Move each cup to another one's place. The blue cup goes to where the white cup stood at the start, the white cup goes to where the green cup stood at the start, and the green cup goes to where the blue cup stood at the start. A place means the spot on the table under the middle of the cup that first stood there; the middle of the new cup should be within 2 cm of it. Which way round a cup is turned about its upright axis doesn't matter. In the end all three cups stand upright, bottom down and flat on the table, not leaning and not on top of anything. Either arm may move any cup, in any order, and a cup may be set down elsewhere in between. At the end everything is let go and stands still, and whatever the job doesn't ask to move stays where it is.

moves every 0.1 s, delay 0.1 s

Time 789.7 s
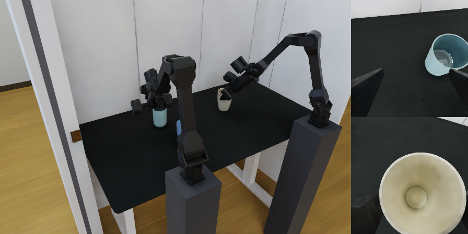C533 R564673566449578537559500581073 L470668526475577559592500538086

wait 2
R498500501
R491499502
R483498504500498500500
R473496504500497500500
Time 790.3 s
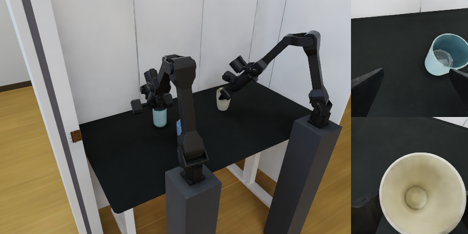C533 R561673567448577537558500582073 L471668526475577559592500538086

R466497504500496500500
R460497504500496500500
R456498502500495500500
R453498501500495501500
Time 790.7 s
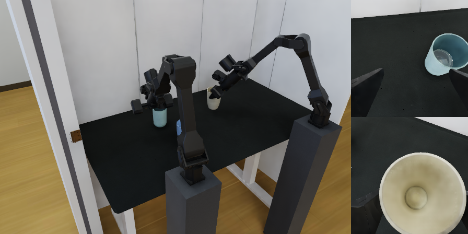C533 R546672569446578533553500585073 L471668526475577559592500538086

R452499498500495500500
R452501496500494500500
R455501493500494500500
R458503491500495500500
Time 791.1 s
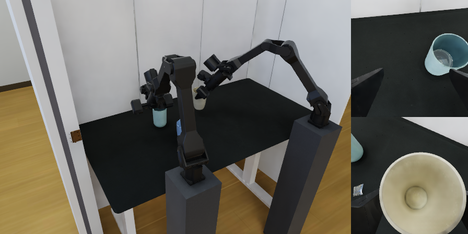C533 R529672568444577530547500588073 L471668526475577559592500538086

R462503489500495500500
R466504489500496500500
R472503490500496500500
R478503491500497500500
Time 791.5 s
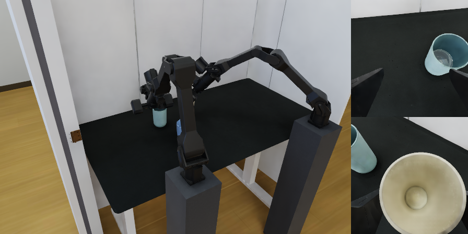C533 R513674563442578525541500591073 L471668526475577559592500538086

R484503492
R490502495
R496500498
hold
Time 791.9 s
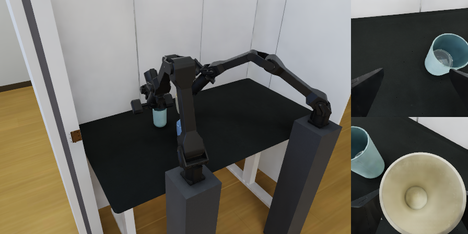C533 R509675561442578524539500592073 L471668526475577559592500538086

hold
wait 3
R500506500
R500512501
R500517500
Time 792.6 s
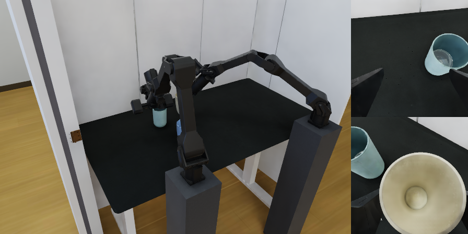C533 R509677561442577524539500592073 L471668526475577559592500538086

R500513500
R500509500
R500509500
R500509500
